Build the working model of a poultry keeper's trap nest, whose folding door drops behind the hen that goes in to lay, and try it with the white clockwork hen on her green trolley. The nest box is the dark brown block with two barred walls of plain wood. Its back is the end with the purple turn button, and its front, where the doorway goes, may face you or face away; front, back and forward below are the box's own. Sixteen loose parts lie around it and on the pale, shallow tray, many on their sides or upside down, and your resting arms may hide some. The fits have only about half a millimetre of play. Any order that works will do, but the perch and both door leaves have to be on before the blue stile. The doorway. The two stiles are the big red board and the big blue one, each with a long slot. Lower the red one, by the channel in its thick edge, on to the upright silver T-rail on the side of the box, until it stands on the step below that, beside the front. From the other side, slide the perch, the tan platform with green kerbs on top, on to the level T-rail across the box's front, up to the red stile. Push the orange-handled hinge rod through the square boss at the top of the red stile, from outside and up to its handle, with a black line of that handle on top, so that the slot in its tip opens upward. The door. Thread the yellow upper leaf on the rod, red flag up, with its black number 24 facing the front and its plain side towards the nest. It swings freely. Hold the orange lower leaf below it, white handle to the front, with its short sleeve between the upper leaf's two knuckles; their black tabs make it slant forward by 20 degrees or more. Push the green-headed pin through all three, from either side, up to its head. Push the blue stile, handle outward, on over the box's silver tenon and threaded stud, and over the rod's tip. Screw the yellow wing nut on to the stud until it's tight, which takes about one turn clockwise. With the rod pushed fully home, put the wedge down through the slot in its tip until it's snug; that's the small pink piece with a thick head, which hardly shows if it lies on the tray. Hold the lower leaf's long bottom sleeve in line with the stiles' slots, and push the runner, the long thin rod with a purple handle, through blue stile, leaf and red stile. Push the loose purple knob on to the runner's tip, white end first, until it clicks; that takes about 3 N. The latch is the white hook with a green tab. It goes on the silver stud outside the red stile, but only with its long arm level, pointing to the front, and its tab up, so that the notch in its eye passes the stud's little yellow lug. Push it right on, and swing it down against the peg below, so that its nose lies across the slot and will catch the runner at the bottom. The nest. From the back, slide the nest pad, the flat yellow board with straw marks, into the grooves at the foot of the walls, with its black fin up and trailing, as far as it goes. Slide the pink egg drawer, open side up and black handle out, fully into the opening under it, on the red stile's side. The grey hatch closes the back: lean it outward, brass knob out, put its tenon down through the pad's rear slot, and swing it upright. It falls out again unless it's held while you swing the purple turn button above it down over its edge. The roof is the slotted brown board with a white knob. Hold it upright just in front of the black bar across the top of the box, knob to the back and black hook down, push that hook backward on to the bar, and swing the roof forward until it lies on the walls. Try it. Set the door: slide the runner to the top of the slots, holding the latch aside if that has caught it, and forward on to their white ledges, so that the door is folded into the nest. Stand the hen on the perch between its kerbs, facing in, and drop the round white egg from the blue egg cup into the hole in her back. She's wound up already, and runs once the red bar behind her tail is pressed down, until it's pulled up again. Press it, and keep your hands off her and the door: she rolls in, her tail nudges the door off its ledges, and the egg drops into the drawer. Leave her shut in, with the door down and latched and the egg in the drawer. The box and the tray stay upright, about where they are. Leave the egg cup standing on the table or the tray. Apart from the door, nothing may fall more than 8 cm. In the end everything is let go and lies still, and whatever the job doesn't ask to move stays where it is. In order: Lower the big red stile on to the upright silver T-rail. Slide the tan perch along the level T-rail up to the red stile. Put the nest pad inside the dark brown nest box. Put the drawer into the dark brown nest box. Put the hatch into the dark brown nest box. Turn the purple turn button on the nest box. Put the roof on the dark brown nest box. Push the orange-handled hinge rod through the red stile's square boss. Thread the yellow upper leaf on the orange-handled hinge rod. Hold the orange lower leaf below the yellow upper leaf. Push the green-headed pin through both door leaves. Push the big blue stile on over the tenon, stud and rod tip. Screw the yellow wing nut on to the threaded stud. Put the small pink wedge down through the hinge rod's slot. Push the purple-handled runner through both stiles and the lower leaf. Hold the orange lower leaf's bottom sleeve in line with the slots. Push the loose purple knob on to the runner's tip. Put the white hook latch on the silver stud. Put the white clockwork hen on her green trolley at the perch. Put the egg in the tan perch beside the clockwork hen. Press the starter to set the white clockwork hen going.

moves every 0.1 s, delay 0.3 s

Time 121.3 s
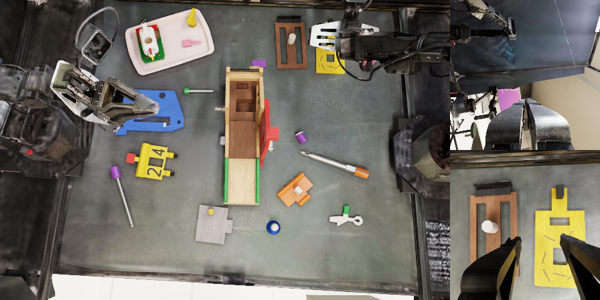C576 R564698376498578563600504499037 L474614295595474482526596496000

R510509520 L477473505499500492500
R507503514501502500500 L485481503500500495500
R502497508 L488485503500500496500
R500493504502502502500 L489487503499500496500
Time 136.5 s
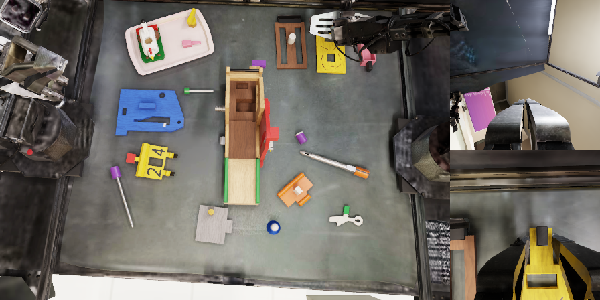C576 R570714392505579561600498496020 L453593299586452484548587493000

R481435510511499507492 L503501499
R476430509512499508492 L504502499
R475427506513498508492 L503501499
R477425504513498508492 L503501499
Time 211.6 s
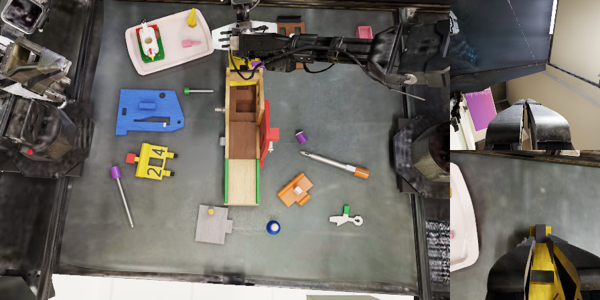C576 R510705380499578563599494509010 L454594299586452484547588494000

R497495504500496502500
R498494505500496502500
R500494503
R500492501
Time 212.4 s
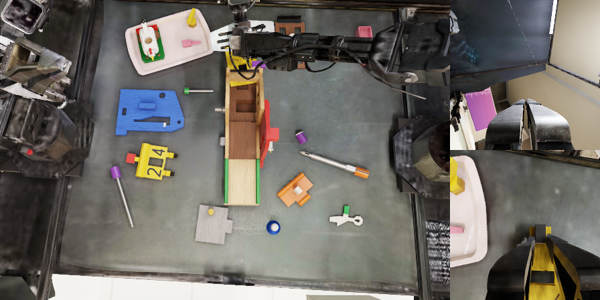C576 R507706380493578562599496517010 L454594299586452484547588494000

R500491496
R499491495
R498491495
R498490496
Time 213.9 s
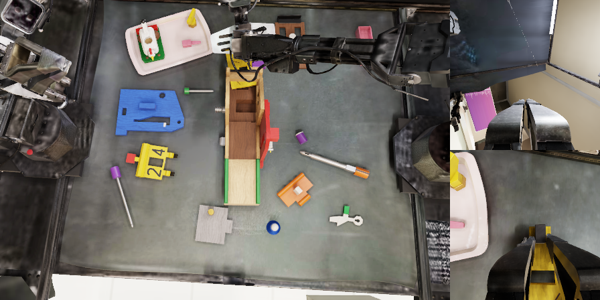C576 R507704378492578562599497516009 L454594299586452484547588494000

R500498500
R500498500
R499497499
R500497500
R500497500
R500498500
R500497500
R500498500
R500498500
R500498499
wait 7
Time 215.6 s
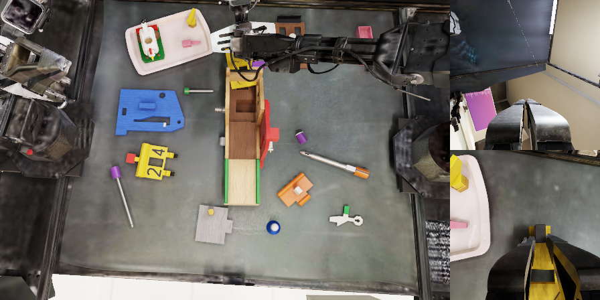C576 R507704378492578562599497516009 L454594299586452484547588494000

R500500501
R500501503500502499500
R500501503
R500503504500503500500
R498503505
R498505505500502500500
R498506504500503499500
R498507503500504499500
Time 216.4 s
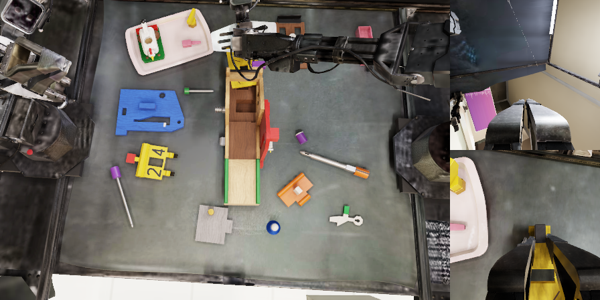C576 R508703378494578562599497514009 L454594299586452484547588494000

R497507502500504500500
R496507501500504500500
R495506500
R497506501
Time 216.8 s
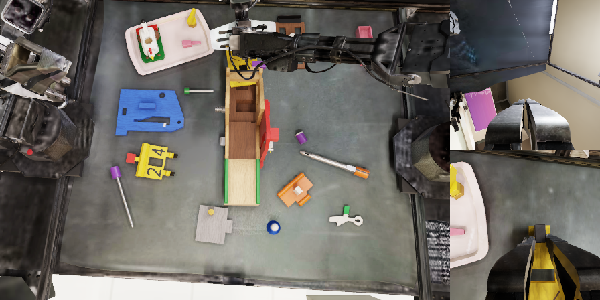C576 R508703379496578563599497510009 L454594299586452484547588494000

R497506501
R497505502
R496505501
R497506502
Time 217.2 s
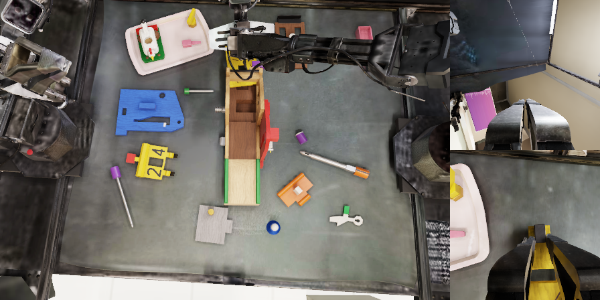C576 R507703379497578563600497508009 L454594299586452484547588494000

R497506501
R497505502
R498505502
R498505502
R498505502
R498507501
R498506502
R498505500
R498503501
R499504501
R498503501
R499504501
R498503501
R498503501
R498502500
hold
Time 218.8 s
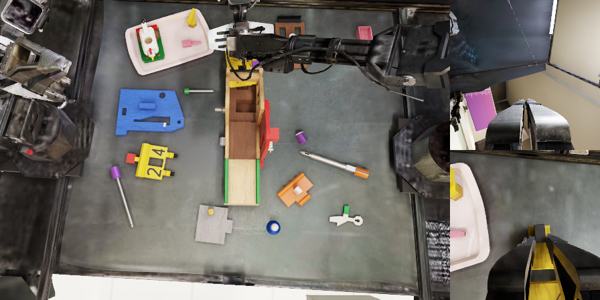C576 R507704379498578563600497508009 L454594299586452484547588494000

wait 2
R500501500501499500506
hold
R501502499502500499500
R502503499
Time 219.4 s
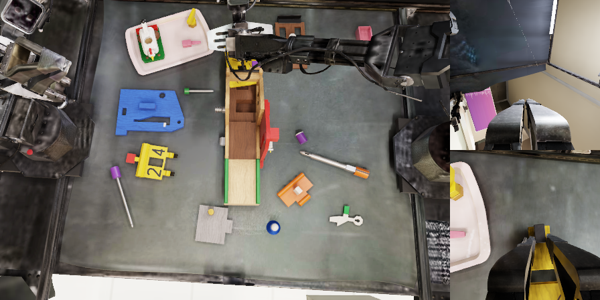C576 R507704379498578563600497508009 L454594299586452484547588494000

R502503498503500499500
R502503498
R502505498502499499500
R503506497502499498500
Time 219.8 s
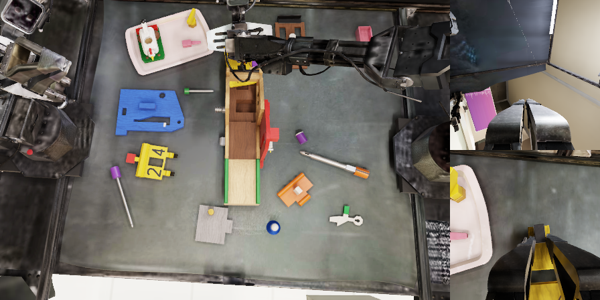C576 R506704379497576565600497507009 L454594299586452484547588494000

R503506497
R503506496
R504506498
R503505497
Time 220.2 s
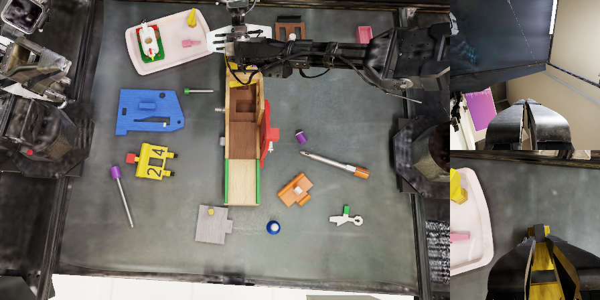C576 R506704379497574567600497508009 L454594299586452484547588494000

R504505497
R503505497
R503505497
R503505497
R504505498
R503505497
R504505497
R504505498
R504505498
R503505497
R504505498
R504505498
R504505498
R504505498
R504505498
R504506498
R503503499
R502503499
R503503499
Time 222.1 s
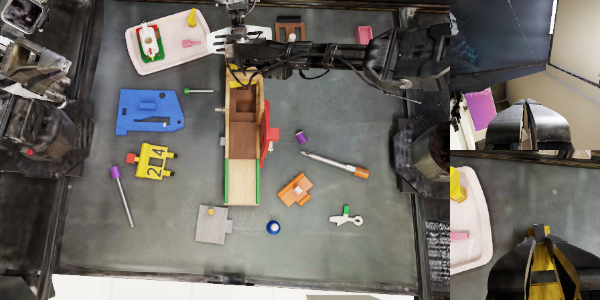C576 R506704379497574567600497508009 L454594299586452484547588494000

R503503499
R503503498
R503503499500499499508
R503503499500497499500
R502502500500496499500
R502499500500496500500
R503496502500496500500
R503494503500496500500
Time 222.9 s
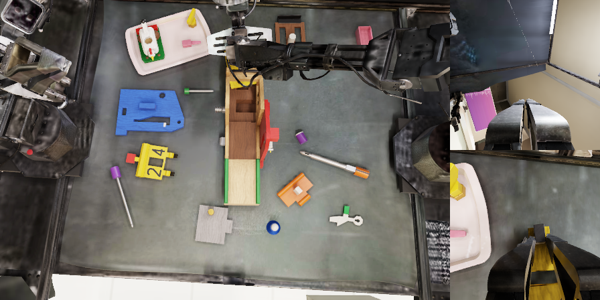C576 R506706378496574567599496510009 L454594299586452484547588494000

R504491504500496501500
R504491504500496501500
R504492503501497500500
R503493503502499500500
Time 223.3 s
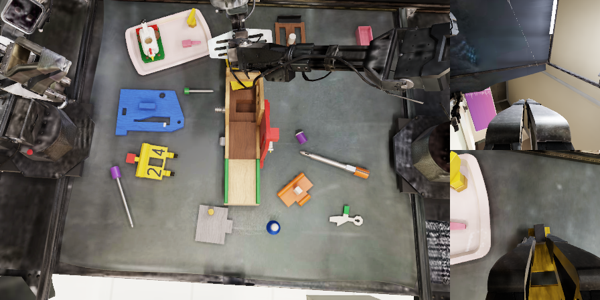C576 R506707378493574566599496516009 L454594299586452484547588494000

R503494502503500501500
R503495502503500501500
R502496500
R501496499503499500500
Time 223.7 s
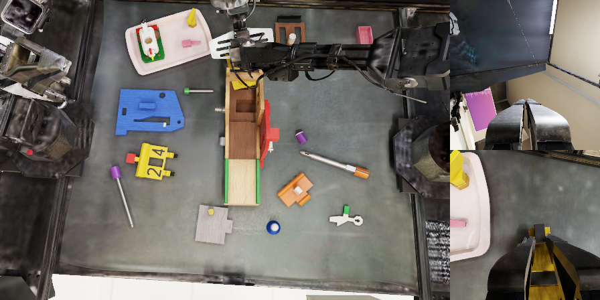C576 R506707378492574567598495517009 L454594299586452484547588494000

R501496499
R501496499
R502496500
R503497500
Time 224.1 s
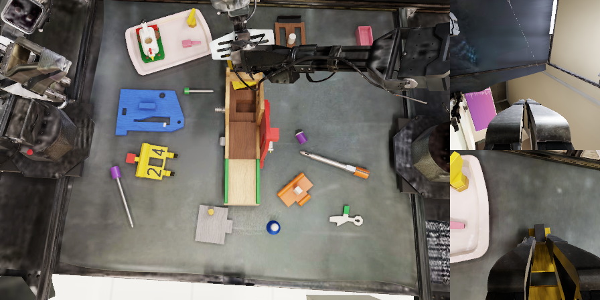C576 R506707378491572569598495518009 L454594299586452484547588494000

R502496500
R502497500
R503497500
R502496500
R502497500
R502496500
R502496500
R502497500
R502496500
R503497500
R502497501
R502497500
R502496500
R502496500
R503497500
R501495500
R501495500
R500496500
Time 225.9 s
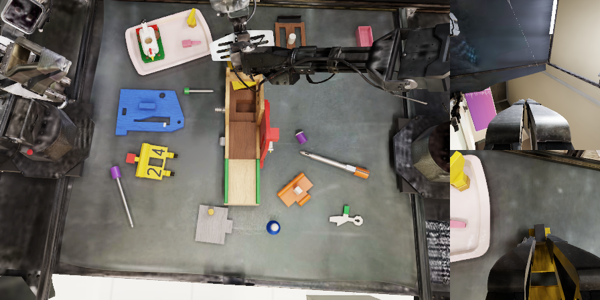C576 R506707378491571569598494518009 L454594299586452484547588494000

R501496501
R501496500
R500496500
R501495501500501501500
R500493501500502502500
R500491501500502502500
R500491502500503503500
R499489501500503503500
R498489502500503504500
R497488501500503504500
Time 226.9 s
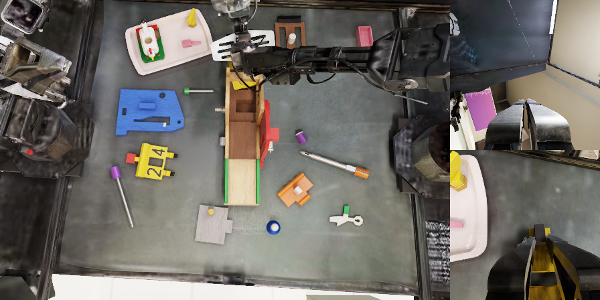C576 R507707378492571570598495517009 L454594299586452484547588494000

R496488501500503504500
R496488501501502504500
R496489501501501504500
R496490501
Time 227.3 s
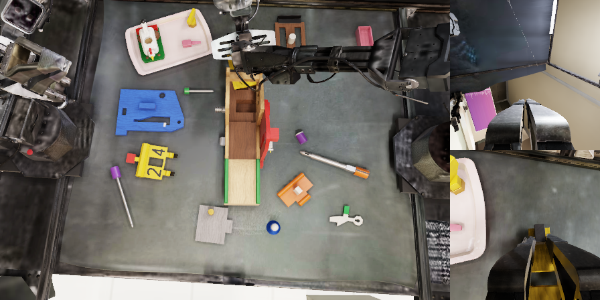C576 R508706378493572570599496514009 L454594299586452484547588494000

R497491501
R497492501
R497492501
R497494500
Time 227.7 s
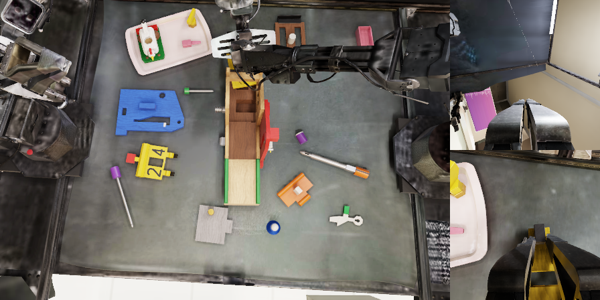C576 R507705378493571570599497513009 L454594299586452484547588494000

R498495501
R498496501
R498496501
R499497501
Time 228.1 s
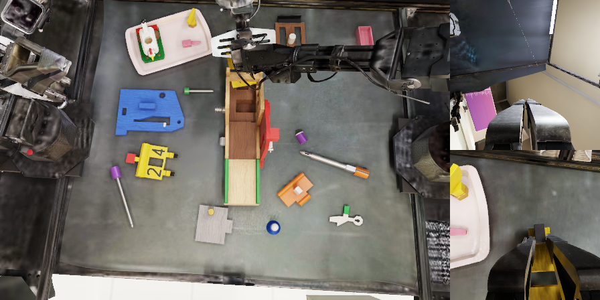C576 R507704378492571570599498513009 L454594299586452484547588494000

R498496501
R498496501
R499497501
R499497501
R499497501
R499498501
R499497501
R499498501
R499497501
R499497501
R499498501
R498497500
R499498500
R499498501
R498499500
R500500501
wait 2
R501501500
R501501499
R502503500499500499500
R502503500
R503505499
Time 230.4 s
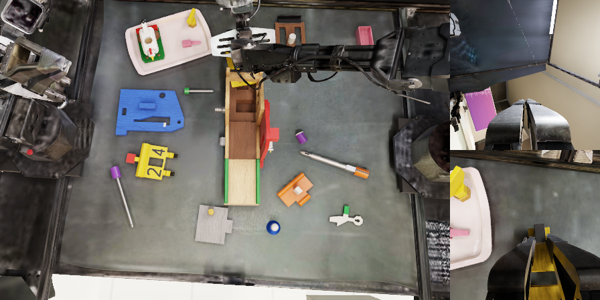C576 R507704378491571570599499513009 L454594299586452484547588494000

R503504499
R503505500
R502504499
R503505499
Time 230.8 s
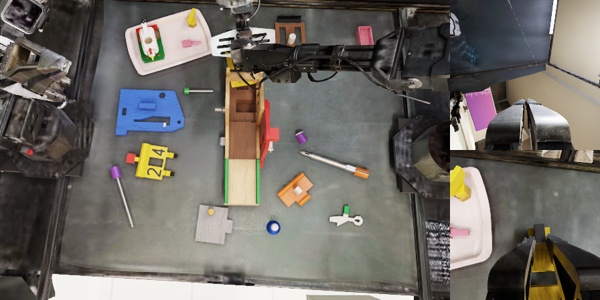C576 R507704378491571570599499513009 L454594299586452484547588494000

R503503500
R503504499
R503505500
R503504500
R503504500
R503503500
R503503500
R503505500
R503504499
R503504499
R503504500
R503504500
R503504500
R503503500
R502503500
R503503500
R503503500
R503504500
R503503500
R503503500
R502504500
R502503500
R502502501
R501502500
R501502501
hold
R500501500501500500500
R500501501502500500500
R500501501503500500500
R499501500503499501500
hold
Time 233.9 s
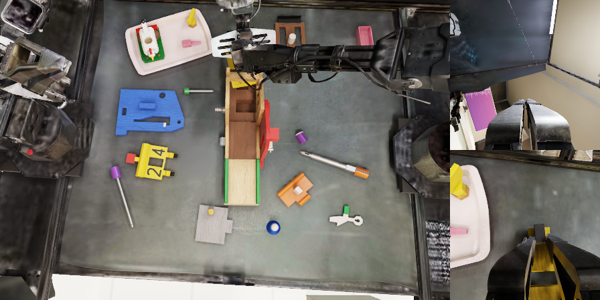C576 R507704378492570571599499513009 L454594299586452484547588494000

R499502499502499501500
hold
hold
hold
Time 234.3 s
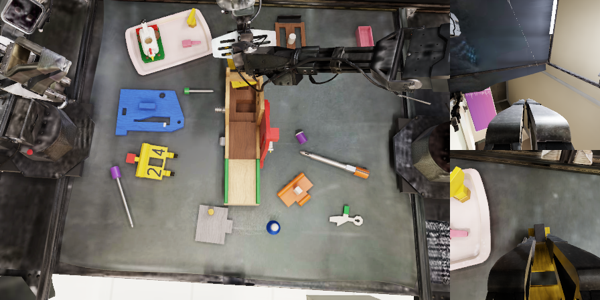C576 R507704378490568572599500513009 L454594299586452484547588494000

hold
hold
R500500499500501500500
R500501499500502500500
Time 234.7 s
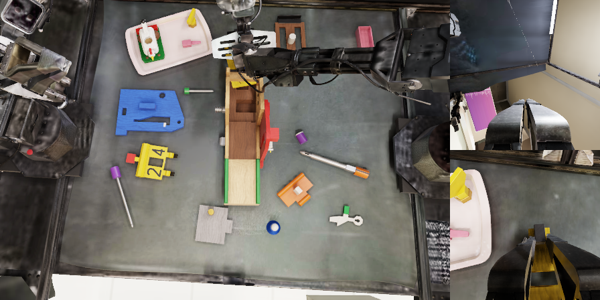C576 R507704378490568573599500514009 L454594299586452484547588494000

R499500499500503500500
R498500500500503500500
R497501501500503500500
R497503500499503500500
R498505500499504500500
R497505500499504500500
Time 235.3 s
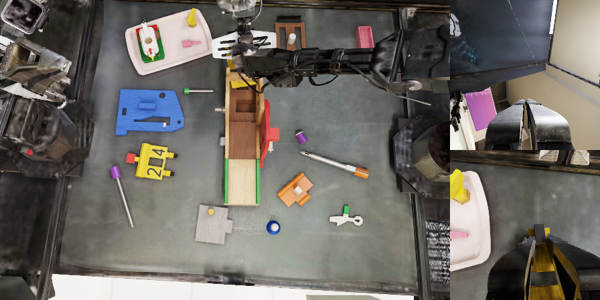C576 R507703378492567574599500511009 L454594299586452484547588494000

R497506500500503500500
R497506500500503500500
R497505500
R497505500
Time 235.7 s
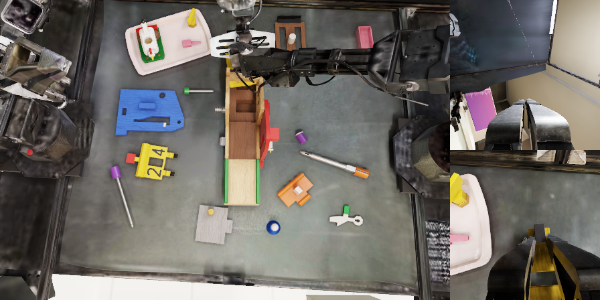C576 R507703378494568573600501507009 L454594299586452484547588494000

R497504500
R497505500
R497505499
R497505500
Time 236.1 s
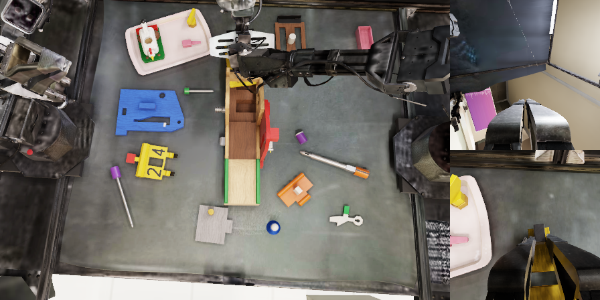C576 R507703378495567574600501506009 L454594299586452484547588494000

R496505499
R497504500
R497505500
R497505500
R497505500
R497504500
R498505500
R499504500
R499502500
R499501500
R499501500
R499501500
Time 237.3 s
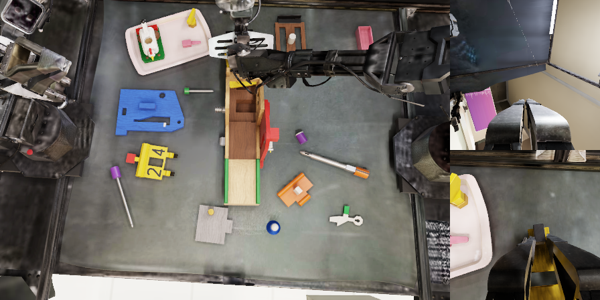C576 R506704378496568574600501505009 L454594299586452484547588494000

R499501500
R499501500
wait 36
R500500499500500500514
hold
R500500500500500500496
R501500502500501500495
R501500502500501500495
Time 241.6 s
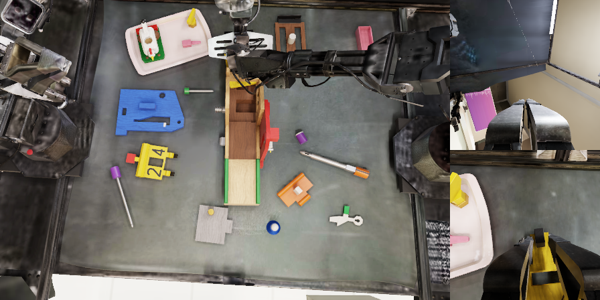C576 R506705378495568574600501506021 L454594299586452484547588494000

R501499502
hold
hold
hold
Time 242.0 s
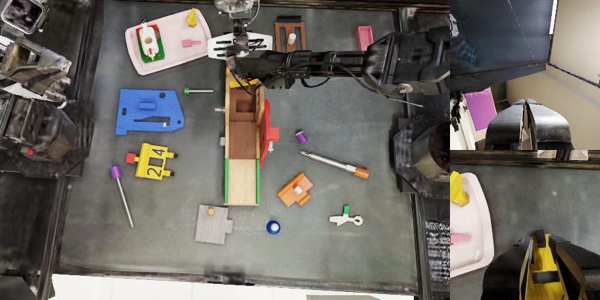C576 R506705378496568574600501505013 L454594299586452484547588494000

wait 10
R500501500495499500530
R500501500492499500530
R501499502490499500518
R501497503489500501500
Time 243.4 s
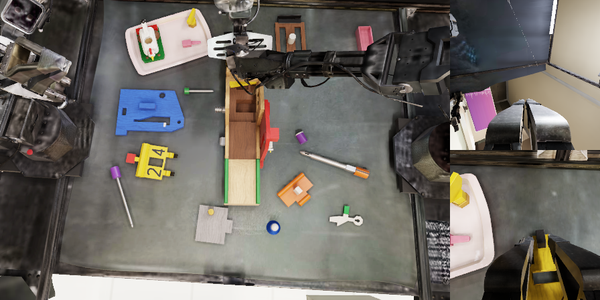C576 R506705377496569572600500506024 L454594299586452484547588494000

R501499502489500501500
R500500501489500502500
R500501500489500501500
R500502500488500501500
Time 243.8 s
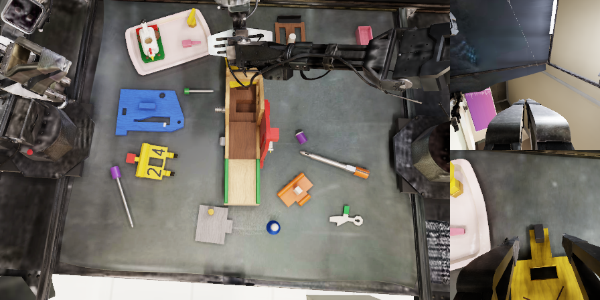C576 R507707378497578563600498507042 L454594299586452484547588494000

R501506500488500500500
R501509500488500500500
R501509500489500500500
R500508500489499501500
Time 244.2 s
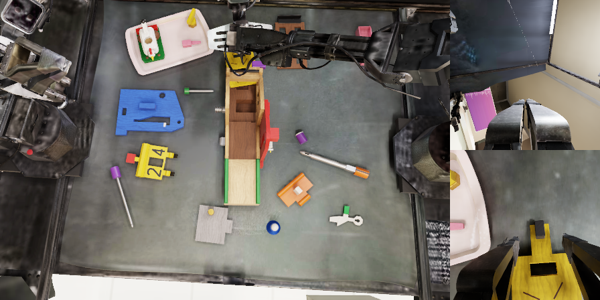C576 R507708377497586551600499508042 L454594299586452484547588494000

R500506500492500501500
R500505500492500501500
R500505500491499500500
R500506499489499500500
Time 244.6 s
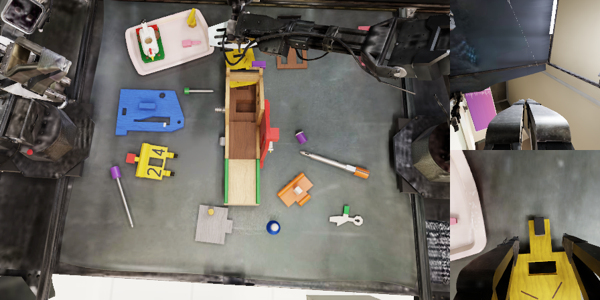C576 R507711377497592540600499509042 L454594299586452484547588494000

R500505500488500501500
R500502501492500501500
R500501501496501501500
R498499500
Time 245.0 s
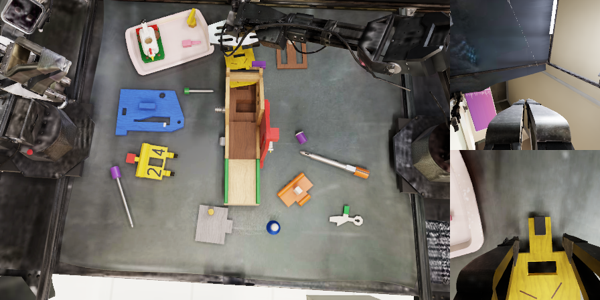C576 R507713376497596529599499511042 L454594299586452484547588494000

hold
hold
hold
R498500500500499500500
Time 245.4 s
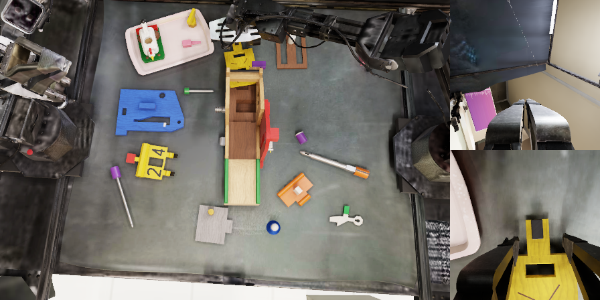C576 R508714377498597525599500510042 L454594299586452484547588494000

R498502500
R498502500
R497503500501498500500
R496502500
R496502499501497500500
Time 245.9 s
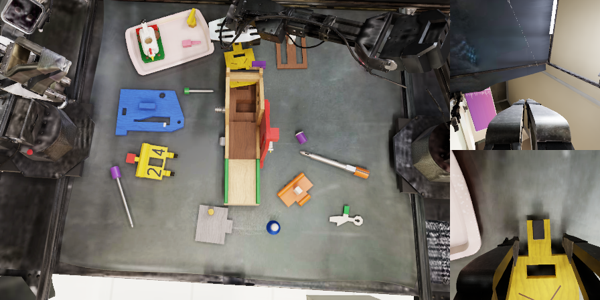C576 R507714377498597525599500510042 L454594299586452484547588494000

R497502499
R497503498
R498503498500499500500
R499505497
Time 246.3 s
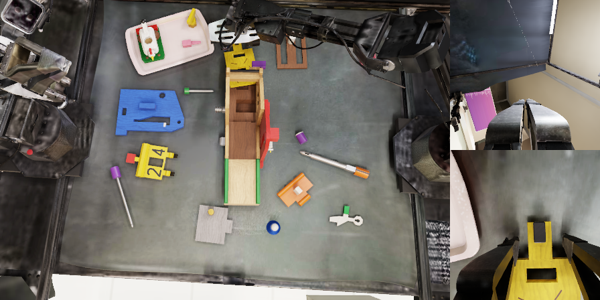C576 R507716377498597526599499512042 L454594299586452484547588494000

R499504497
R500505498
R499505497
R500500500500500500500
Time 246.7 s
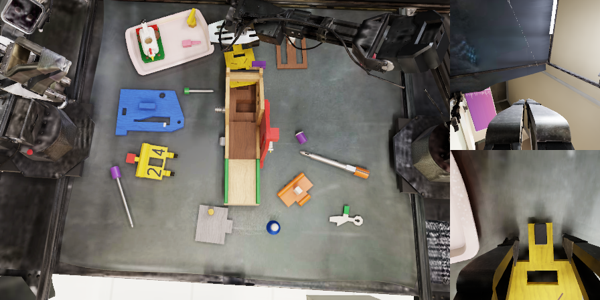C576 R507716377497597526599499512042 L454594299586452484547588494000

R500500500
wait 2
R500501499500500500460
R500500499500500500460
R500500499500500500472
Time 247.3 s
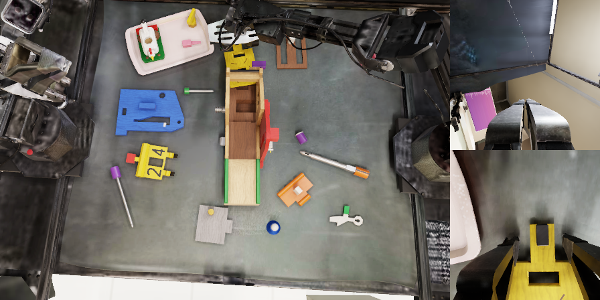C576 R507716377497597526599500512042 L454594299586452484547588494000

R501500500500500500478
R500500500500500500478
R500500500500500500478
hold
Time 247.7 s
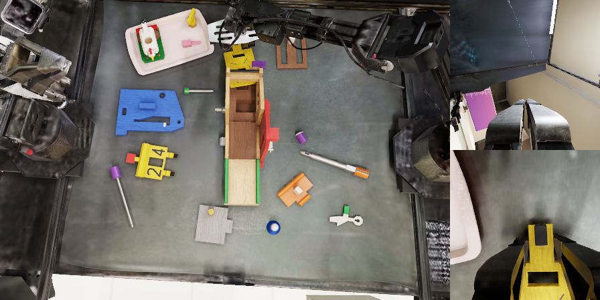C576 R506716377497597526599500512023 L454594299586452484547588494000

R500498500502500500490
R500495501504500501490
R501492501506500501490
R500489499507500502490
R501487499507500502490
R500485499507499501490
R500486498507499501490
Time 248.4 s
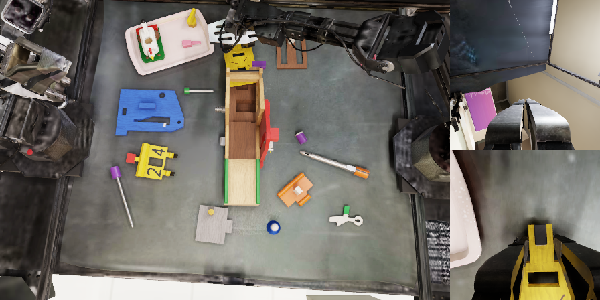C576 R506716378496595531599501511023 L454594299586452484547588494000

R500486498507499501490
R500486498506499501490
R499487498506499501490
R500487498506499501490
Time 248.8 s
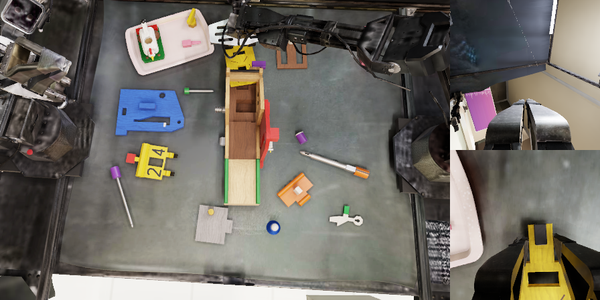C576 R507713379495592538599501511023 L454594299586452484547588494000

R499486498507499502490
R500487497507499502490
R500488497507499501490
R500488497507499501490
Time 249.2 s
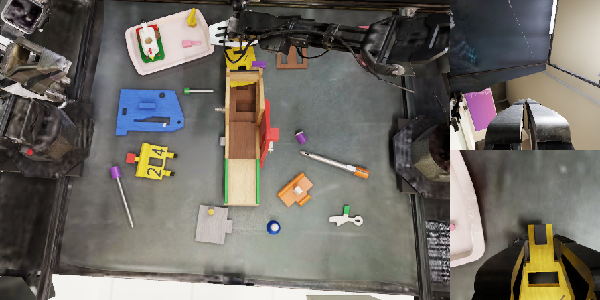C576 R507712379495590544599501511023 L454594299586452484547588494000

R501490497506500501490
R501493497504500501490
R501497497
R501500496
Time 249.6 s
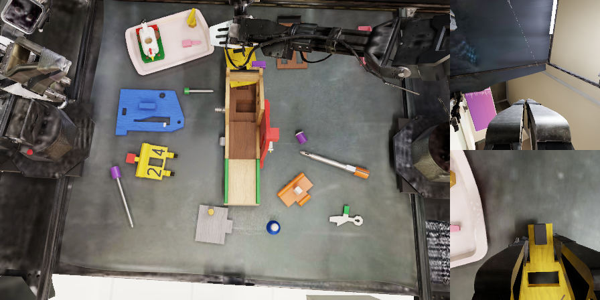C576 R507709379494586550599501511023 L454594299586452484547588494000

R501501496
R501500496
R501499496
R501499497
